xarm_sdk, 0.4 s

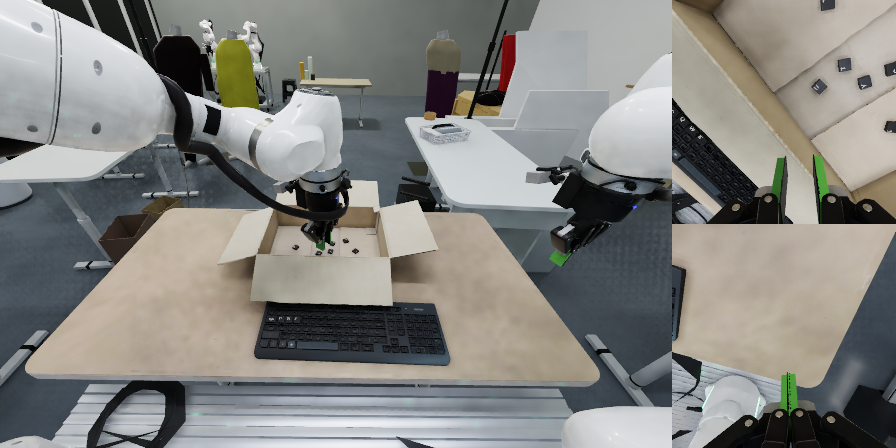R 314 -474 214, 0 0 -100, 34 -94 0, 0. L 434 2 142, 3 -1 -100, 83 -55 3, 25. Camera -53 -23 574, 79 -1 -61, 0 -100 2
right.set_servo_cartesian([313.8, -474.1, 213.8, 180.0, -0.2, 20.1])
right.set_gripper_position(0)
left.set_servo_cartesian([434.1, 2.5, 142.3, 178.2, -0.8, 56.6])
left.set_gripper_position(246)

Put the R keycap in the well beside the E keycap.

right.set_servo_cartesian([313.8, -473.9, 213.7, 180.0, -0.2, 20.2])
right.set_gripper_position(4)
left.set_servo_cartesian([493.2, -23.2, 130.6, 179.3, -0.8, 45.8])
left.set_gripper_position(243)
